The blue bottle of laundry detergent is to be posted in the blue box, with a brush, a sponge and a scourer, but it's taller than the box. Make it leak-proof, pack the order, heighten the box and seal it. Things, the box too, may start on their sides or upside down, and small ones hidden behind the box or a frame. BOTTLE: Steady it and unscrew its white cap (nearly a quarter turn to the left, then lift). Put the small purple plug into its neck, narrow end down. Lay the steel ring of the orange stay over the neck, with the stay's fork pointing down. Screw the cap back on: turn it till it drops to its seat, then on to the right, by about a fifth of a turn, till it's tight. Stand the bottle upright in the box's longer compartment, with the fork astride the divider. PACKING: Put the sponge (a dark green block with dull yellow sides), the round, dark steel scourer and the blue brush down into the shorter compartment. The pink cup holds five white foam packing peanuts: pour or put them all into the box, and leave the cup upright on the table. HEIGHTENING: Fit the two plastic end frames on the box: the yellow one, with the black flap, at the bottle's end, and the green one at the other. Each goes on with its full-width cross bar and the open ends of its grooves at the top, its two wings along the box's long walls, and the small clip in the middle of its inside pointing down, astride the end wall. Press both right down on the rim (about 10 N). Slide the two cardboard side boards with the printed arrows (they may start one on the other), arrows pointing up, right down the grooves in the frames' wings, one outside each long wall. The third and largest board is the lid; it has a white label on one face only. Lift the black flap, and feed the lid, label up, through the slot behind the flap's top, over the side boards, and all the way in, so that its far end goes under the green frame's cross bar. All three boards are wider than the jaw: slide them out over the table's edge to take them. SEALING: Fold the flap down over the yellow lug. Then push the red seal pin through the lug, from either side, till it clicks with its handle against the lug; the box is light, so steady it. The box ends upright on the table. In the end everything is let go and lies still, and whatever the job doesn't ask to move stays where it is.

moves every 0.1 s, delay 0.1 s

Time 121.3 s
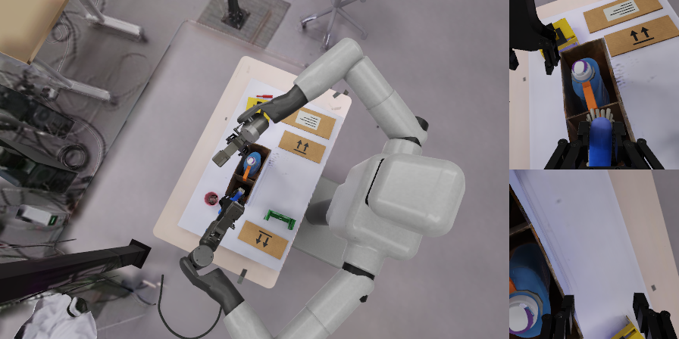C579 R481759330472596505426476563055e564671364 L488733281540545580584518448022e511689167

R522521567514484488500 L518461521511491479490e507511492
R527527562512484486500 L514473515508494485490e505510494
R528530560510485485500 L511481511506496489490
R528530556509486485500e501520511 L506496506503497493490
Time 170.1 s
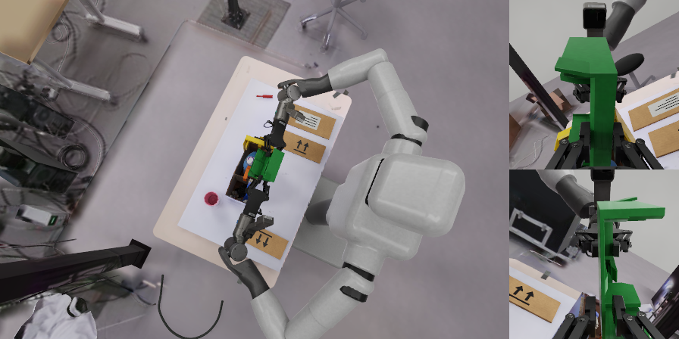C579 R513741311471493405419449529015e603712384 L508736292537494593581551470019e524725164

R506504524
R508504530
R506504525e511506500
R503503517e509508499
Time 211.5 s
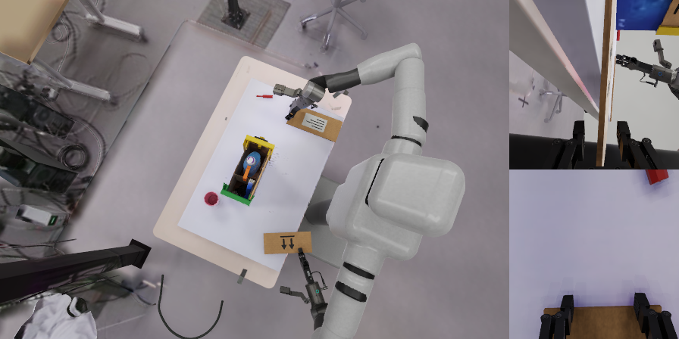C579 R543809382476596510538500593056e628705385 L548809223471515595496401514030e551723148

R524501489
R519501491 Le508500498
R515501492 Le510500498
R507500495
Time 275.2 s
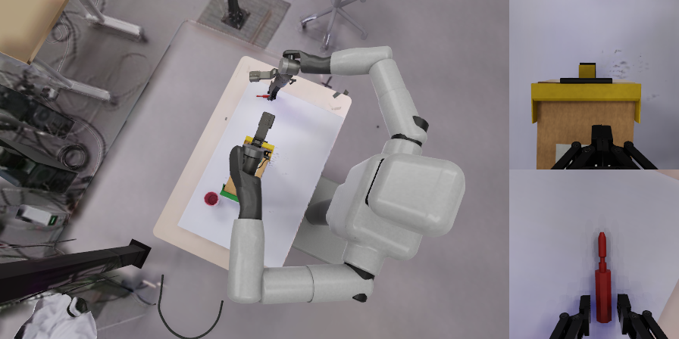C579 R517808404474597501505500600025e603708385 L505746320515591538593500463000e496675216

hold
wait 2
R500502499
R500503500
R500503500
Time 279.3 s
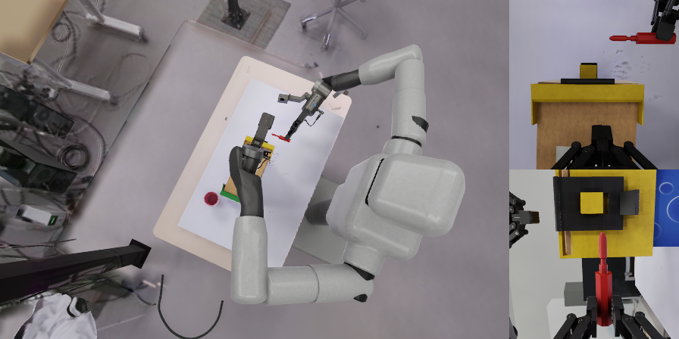C579 R531765332441503420501600503013e627709385 L505749320514591538593501464000e498669217

R491496484496500501490 L500515499
R488497485 L500513500
R488497488 L501508500
R490496490 L500504500
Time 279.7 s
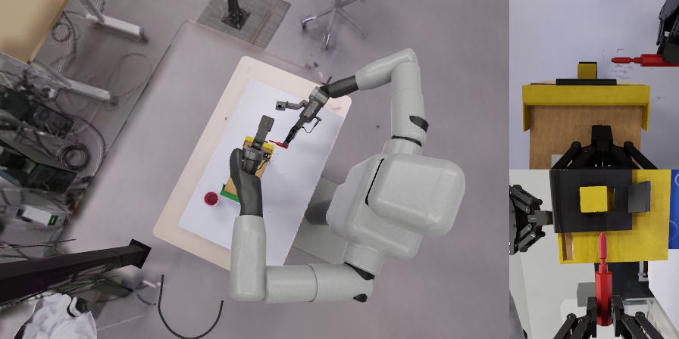C579 R527765327440500420501600499013e626712384 L505753320515591538593500463000e497671218

R495497495
R498497498
R499497500
R499497500
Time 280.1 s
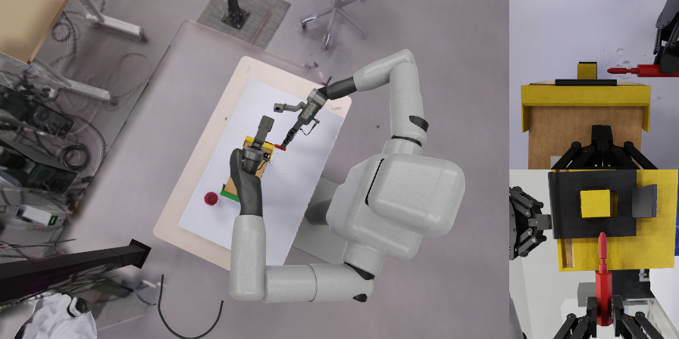C579 R526764325441500420500600499013e625713384 L505754320515591538593500463000e497671218

R499497500
R499497500
R499497500
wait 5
L500501500
L500503500
L500504500
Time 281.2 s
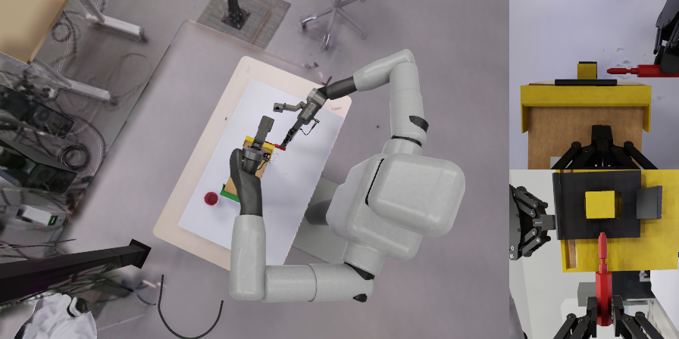C579 R525764325441499420500600499013e625713384 L505754320515591538593500463000e497672218

L500504500
L500504500
L500504500
L500504500
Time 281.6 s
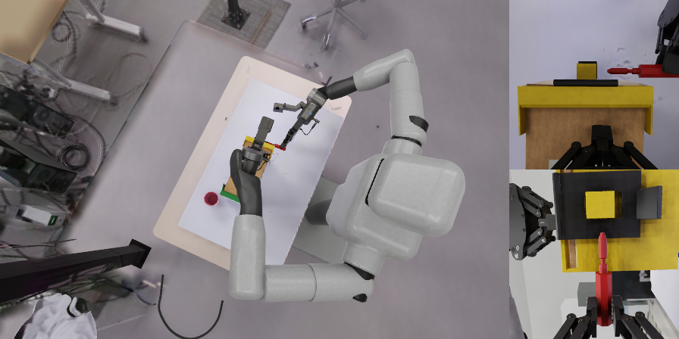C579 R525764325441499420500600499013e625713384 L505756320515591538593500463000e497672218

L500504500
L500504500
L500504499
L500504499
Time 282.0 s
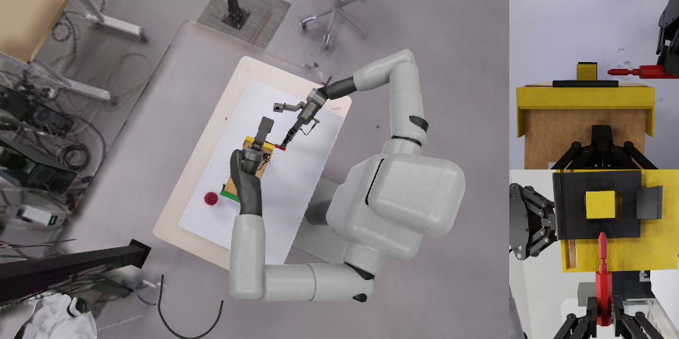C579 R525764325441499420500600499013e625713384 L505756321515591538593500463000e497673218

L500504499
L500504499
L500504498
L500504498
L500504498
L500505498
L500505498
L500504498
L500504498
L500504498
R498500500 L500504498
R496500500 L500504498
R497501500 L500504498
R497501502 L500504498
R496501502 L500504498
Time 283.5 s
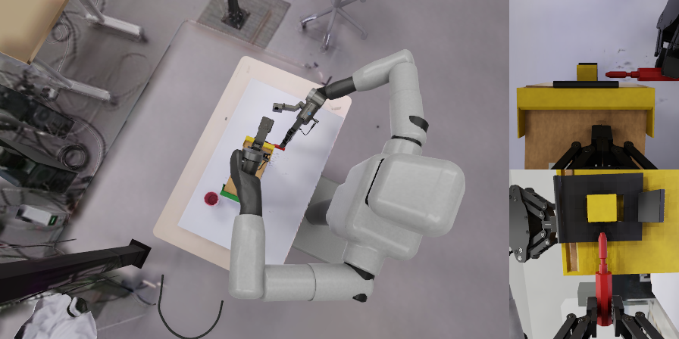C579 R525764325441499419500600499013e624713384 L505756321515591538593501463000e497673219

R495501502 L500504498
R496501502 L500504498
R496501502 L500504498
R495500502 L500504498
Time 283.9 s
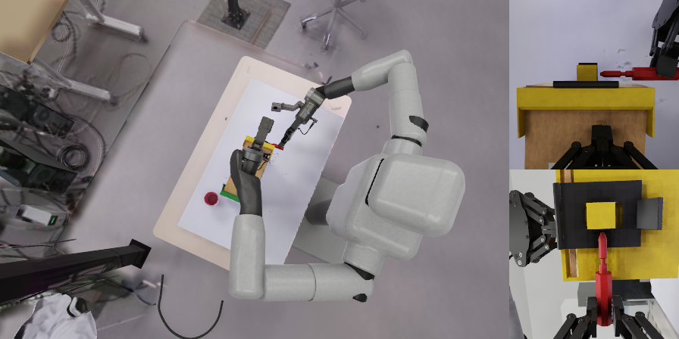C579 R523764326441499419500600499013e623714384 L505756321515591538593501463000e497673219

R495501502 L500504498
R495501502 L500504498
R496501502 L500504498
R496500502 L500504498
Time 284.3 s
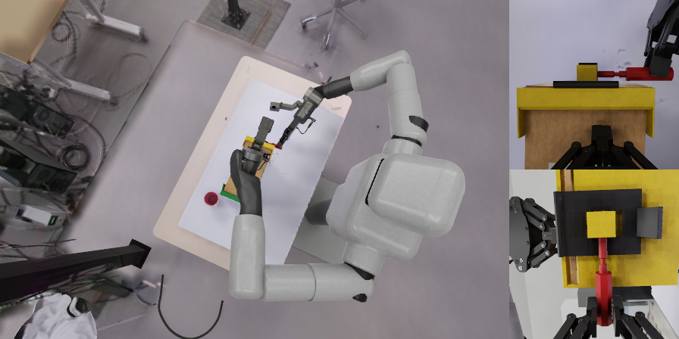C579 R522764327441499419500600499013e622714384 L505756321515591538593501463000e497673219

R495501502 L500504498
R495501502 L500504498
R495500502 L500505498
R495500502 L500505498
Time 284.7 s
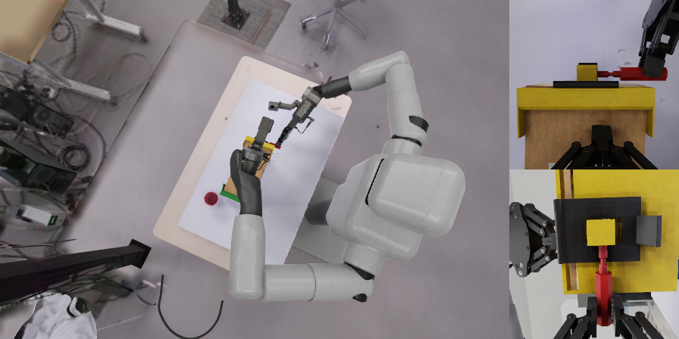C579 R520764327441500419500600499013e621715384 L505756321515591538593501463000e497673219

R495500502 L500505498
R495500502 L500504498
R494499503 L500504498
R494499503 L500504498
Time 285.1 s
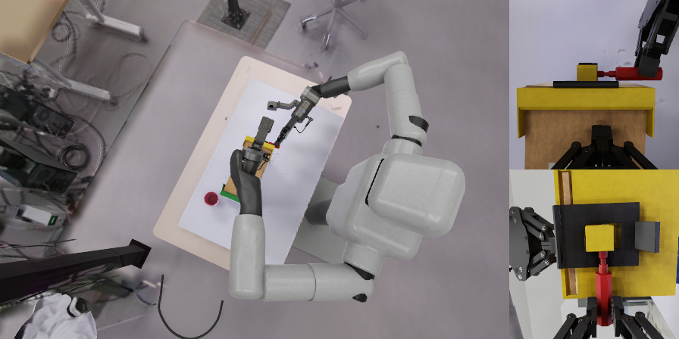C579 R519764328441500419501600499013e620715384 L505756321515591538593501463000e497673219

R495499502 L500503498
R495499502 L500503498
R494499502 L500503498
R494499502 L500503498
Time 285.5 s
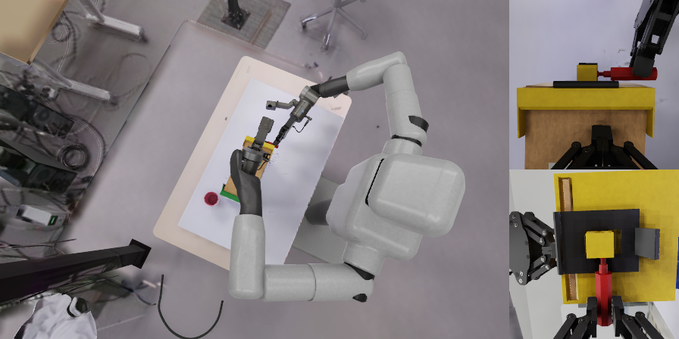C579 R518764328441500419501600499013e619716384 L505756321515591538593501463000e497673219

R494499502 L500503498
R494499502 L500503498
R494499502 L500504498
R495499502 L500504498
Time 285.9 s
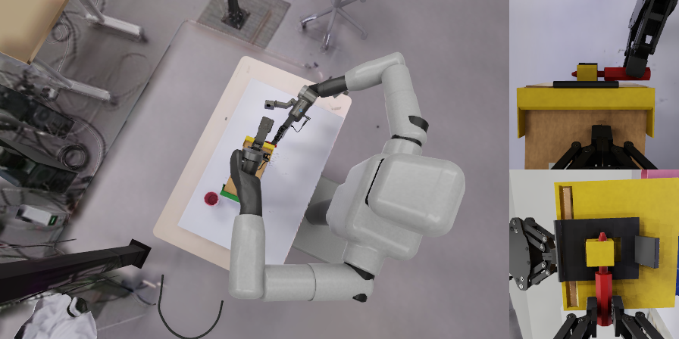C579 R516764329441500419501600499013e618716384 L505756321515591538593501463000e497673219

R495499502 L500504498
R494499502 L500504498
R495499502 L500504498
R495499502 L500504498
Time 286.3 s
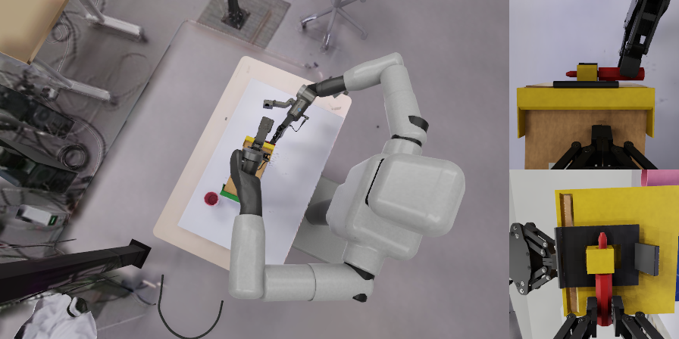C579 R515764329441500419500600499013e617717384 L505756321515591538593501463000e497673219

R495500502 L500504498
R496500502 L500504498
R500500500 L501505497
L502505497
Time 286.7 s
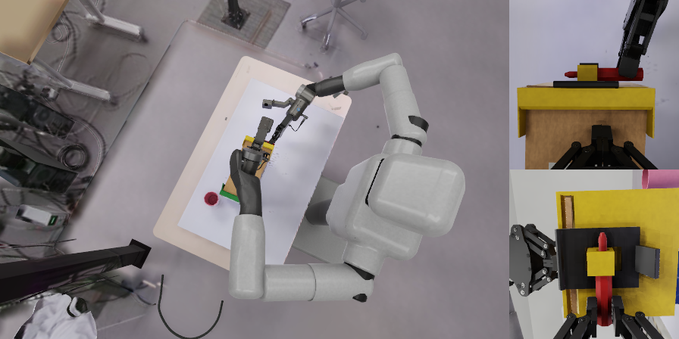C579 R514764329441500419500600499013e617717384 L505756321514591539593501463000e497673219

L502505497
L501505497
L501505497
R499500501500500500514 L501505497
R499500500500500500512 L501505497
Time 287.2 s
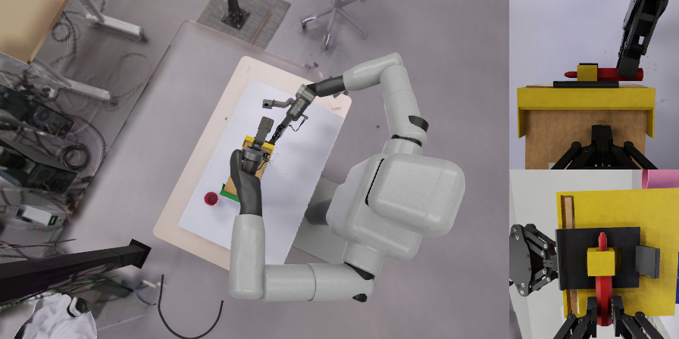C579 R514764329441500419500600499014e617717384 L505756321514591539593501463000e497673219

R499500500500500500510 L501505498
L500505498
L500505498
L500505498
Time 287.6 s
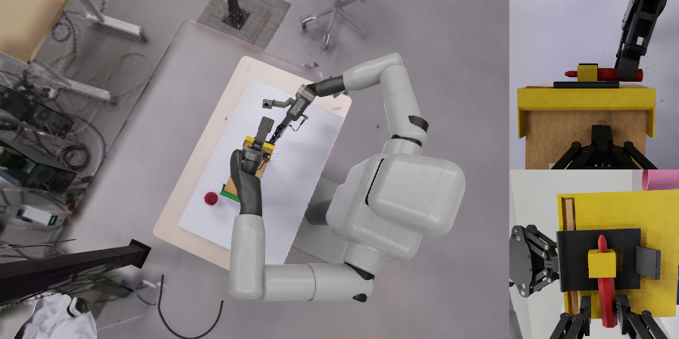C579 R514764329441500419500600499024e617716384 L505756321515591539593501463000e497672218

L500505497
L500504497
L500504498
L500504498
L500504497
L500504497
L500505498
L500505498
L500505497
R504500505 L500499498
R507500510 L500493498
R515500522 L500479498
R521501530 L500466500
R524503537 L499464502
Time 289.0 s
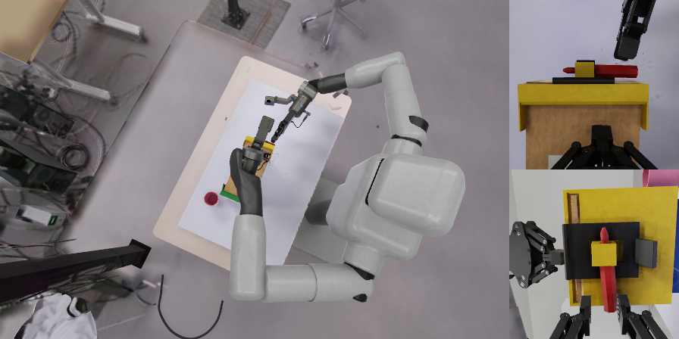C579 R519763337441499419500600499024e619715384 L506750320515592537593500463000e498670218

R524503537 L498468502
R520503532 L498478501
R516502527 L499485501
R511502518e506503498 L500492500
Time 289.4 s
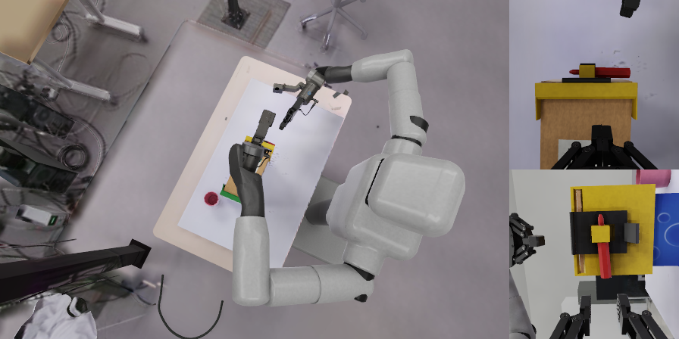C579 R527764349441499419500600499024e623713384 L505742320515592537593500463000e499665217

R507502513e506504498 L499495500
R504500506 L499498500
R502500502 L499498500
L499498500
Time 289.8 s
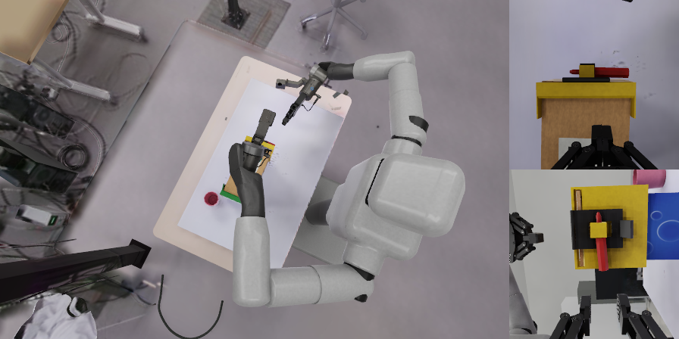C579 R529764352441500419500600500024e624713384 L505741320515592537593500463000e500665217

hold
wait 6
L498498494500499500540
L496497488501499500540
L490493472503498499540
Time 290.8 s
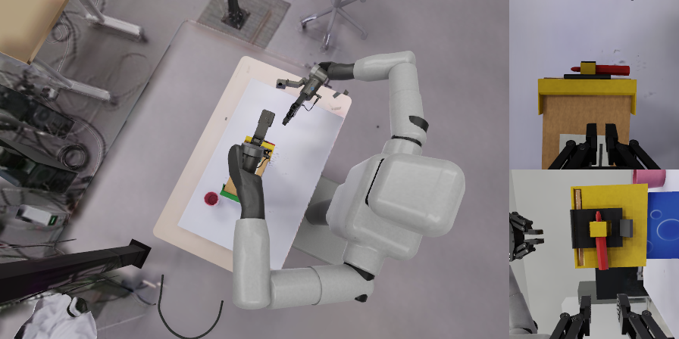C579 R529764352441500419500600499024e624713384 L504739318514591539593500464029e500664212

L486490460504498499521
L480487448504497499508
L480485443505496498500
L478484440506495498500
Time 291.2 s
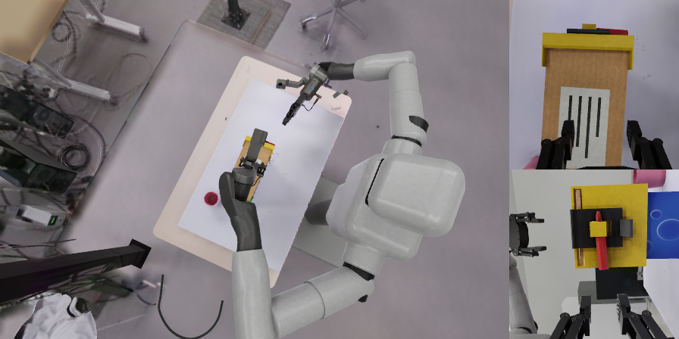C579 R529764352441500419500600499024e624713384 L497734299515588545595500468049e503666192

L479484441506496498500e522521436
L481485446505496498500e522524446
L483486452505496498500
L487489462504497499500
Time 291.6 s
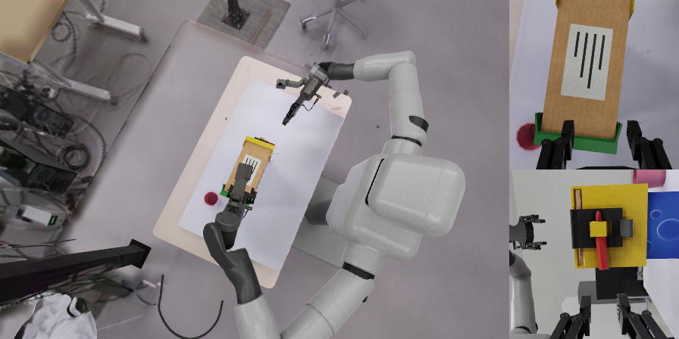C579 R529764352441500419500600499024e624713384 L489728277515584552596500473049e511672170

L489492469503498499500
L493495479502499499500
L494497487
L497499494
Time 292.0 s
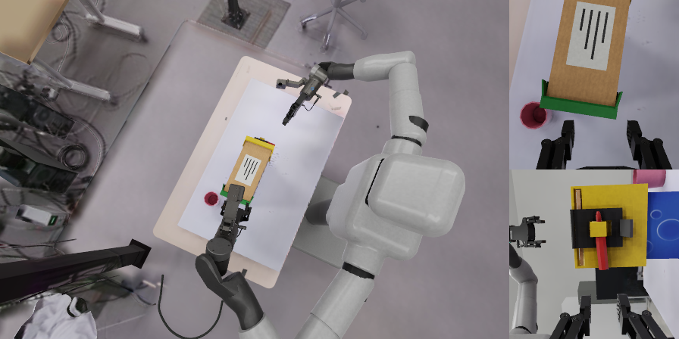C579 R529764352441500419500600499024e624713384 L486725267514582555597500475049e517676162

L499501498
hold
hold
hold
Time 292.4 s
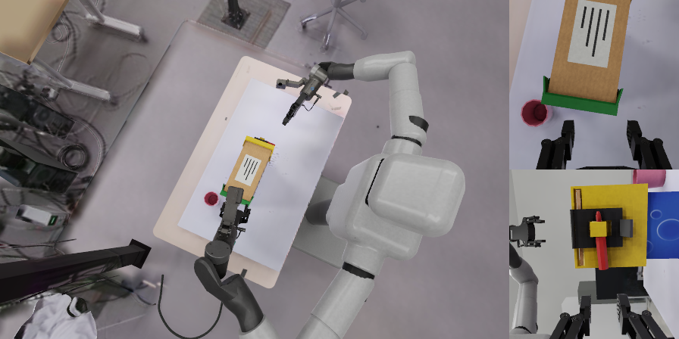C579 R529764352441500419500600499024e624713384 L486725267514582555597500475049e517676162

hold
hold
hold
hold
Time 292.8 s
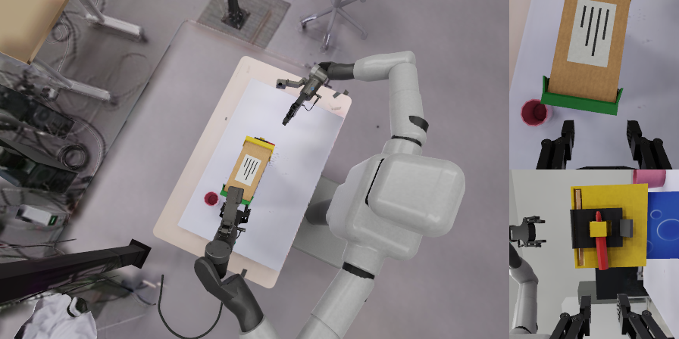C579 R529764352441500419500600499024e624713384 L486725267514582555597500475049e517676162

hold
hold
hold
hold
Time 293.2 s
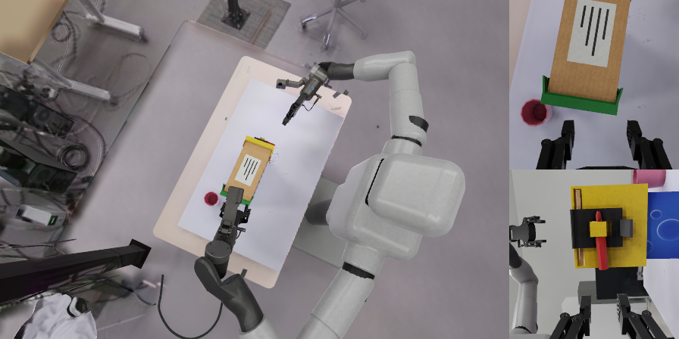C579 R529764352441500419500600499024e624713384 L486725267514582555597500475049e517676162

hold
hold
hold
hold
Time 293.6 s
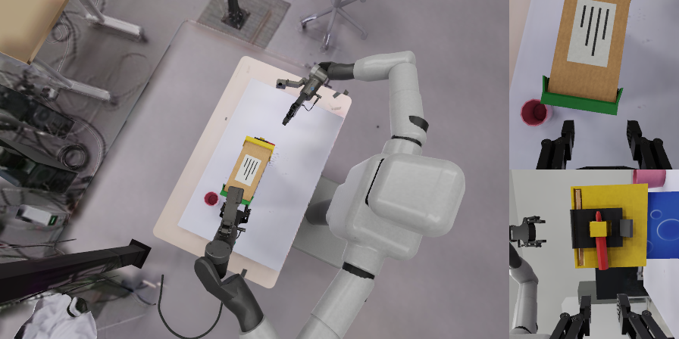C579 R529764352441500419500600499024e624713384 L486725267514582555597500475049e517676162

done
